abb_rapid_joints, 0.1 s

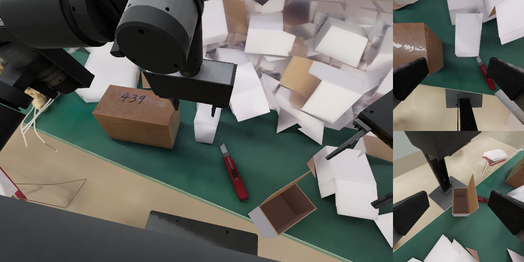R joints 11 42 156 88 -32 81 -103, 313 -233 252, -48 58 -66, 77 64 0, 86. L joints -16 101 -13 -80 -88 102 -90, 449 77 202, 27 -1 -96, -1 -100 0, 86. Torso joints 503. Base. Head 12 58. Camera 150 17 562, 54 10 -84, 20 -98 1
T_ROB_R: MoveAbsJ [11.0,42.3,155.8,87.7,-32.5,81.3,-103.4], vmax, fine, tool0;
T_ROB_R: g_MoveTo 86.0;
T_ROB_L: MoveAbsJ [-15.8,100.8,-13.0,-80.2,-87.7,102.3,-90.0], vmax, fine, tool0;
T_ROB_L: g_MoveTo 86.0;
Set_torso [502.9];
Set_base [0.0,0.0,0.0];
Set_head [11.9,58.0];

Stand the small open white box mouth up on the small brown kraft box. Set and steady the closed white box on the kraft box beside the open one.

Set_base [8.1,-5.4,0.2];
Set_head [11.8,58.0];
